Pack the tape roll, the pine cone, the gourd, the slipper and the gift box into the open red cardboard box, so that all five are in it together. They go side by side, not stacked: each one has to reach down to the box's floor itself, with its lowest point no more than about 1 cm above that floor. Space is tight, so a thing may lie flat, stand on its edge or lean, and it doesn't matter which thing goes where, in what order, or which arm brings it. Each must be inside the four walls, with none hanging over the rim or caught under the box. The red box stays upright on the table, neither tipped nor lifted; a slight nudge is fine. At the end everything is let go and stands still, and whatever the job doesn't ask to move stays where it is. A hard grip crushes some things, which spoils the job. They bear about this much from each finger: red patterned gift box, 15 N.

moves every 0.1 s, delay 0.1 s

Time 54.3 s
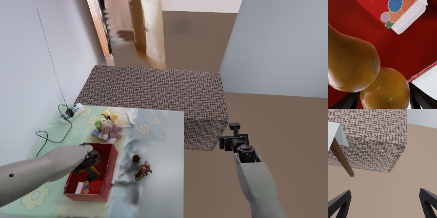C551 R590691358508565576599486502089e582651209 L394714325458591505433473431061e378595249 E500551

L500513497
L500510498
L501508499
L500508498
L501508498
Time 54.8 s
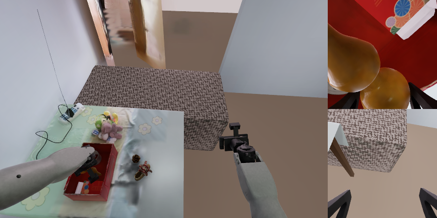C551 R590691358508565576599486502089e582651209 L394719325458591506433473431061e380598250 E500551

L501508498
L501506498
L501503498
L500501498
L499500498
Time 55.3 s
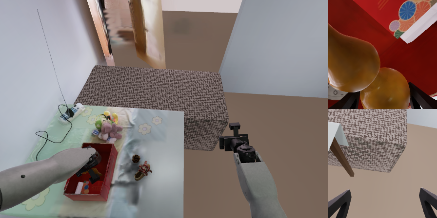C551 R590691358508565576599486502089e582651209 L394722325458591506433473431061e381599250 E500551

L500500498
L500500498
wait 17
L500498500
hold
hold
L498502503500501500507
L496506506500502500500
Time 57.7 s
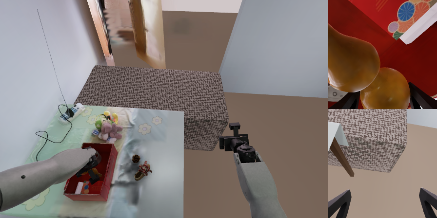C551 R590691358508565576599486502089e582651209 L394723325458591506432473432061e382600250 E500551

L497514505
L500519503
L502524500
L503526498
L502525496
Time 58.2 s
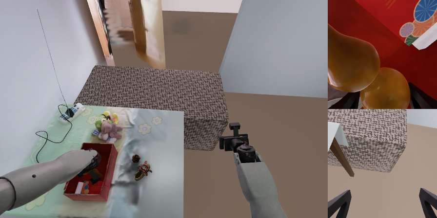C551 R590691358508565576599486502089e582651209 L392731327458591507431473433061e386605253 E500551

L501523495
L499514492
L498507489
L498501493
L496498497
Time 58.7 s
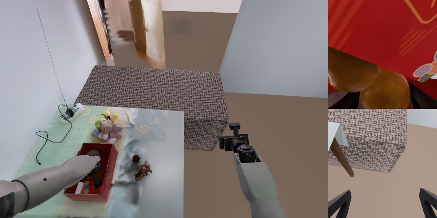C551 R590691358508565576599486502089e582651209 L393740324459591506431473433061e390610253 E500551

L496497499500500500514
L497497500500500500507
L498497500
L500498500
L500498500
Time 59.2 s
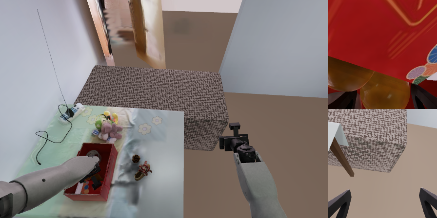C551 R590691358508565576599486502089e582651209 L392740323459591506431473433069e390609252 E500551

L500498500
L500498500
L500488502
L500478504
L501466507e484484492
L502459508e482481491
L512454505499498497500
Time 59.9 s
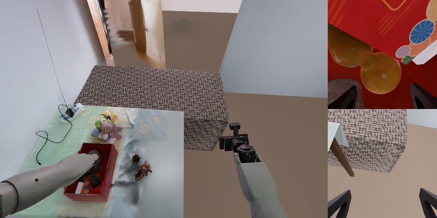C551 R590691358508565576599486502089e582651209 L393732324458591506431472433068e386605251 E500551

L519453501497495495500
L529456507496492491500
L536458516495490488500
L537470519495490488500
L536481517496492490500
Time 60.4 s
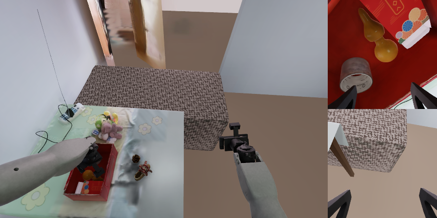C551 R590691358508565576599486502089e582651209 L405711327470595494436475427068e381598251 E500551

L536488514496493491500
L537495510496493491500
L537497513496493491500
L537497515496493491500
L539502515497493490500
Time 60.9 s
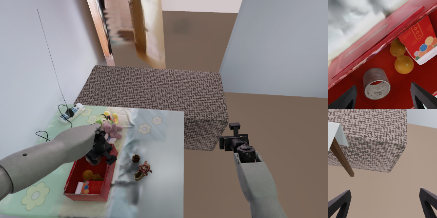C551 R590691358508565576599486502089e582651209 L421707333487598483444479420068e386601257 E500551

L540506515497493489500
L536508513497493490500
L535512512497493490500
L535516511497493489500e528520509
L534518510497493490500e529521508
